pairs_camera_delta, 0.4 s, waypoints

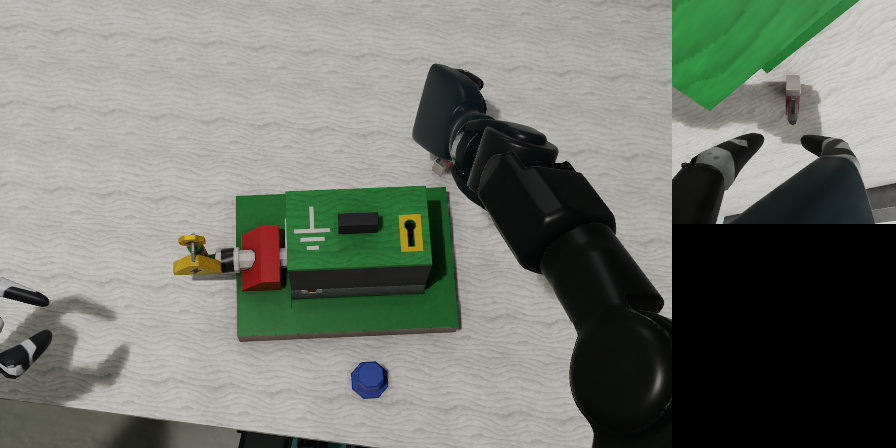R 136 -94 1005, 27 3 96, -78 -57 24, 30, tips -6 67 200, 0 114 197, -12 80 139, -35 88 135, -57 99 133. L -262 84 801, 95 -10 29, -28 -64 71, 34, tips -16 79 183, -7 166 173, 5 111 123, 28 117 119, 51 127 115. Camera 1006, 0 -33 -94

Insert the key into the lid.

R: position x=-6 y=+18 z=+55 rotation rx=-0.2 ry=-0.8 rz=-0.2 grip=+7 thumb thumb_x=+0 thumb_y=+0 thumb_z=+0 index index_x=+0 index_y=+0 index_z=+0 | L: position x=+0 y=+0 z=+0 rotation rx=+0.1 ry=+0.0 rz=+0.0 grip=+6 thumb thumb_x=+0 thumb_y=+0 thumb_z=+0 index index_x=+0 index_y=+0 index_z=+0
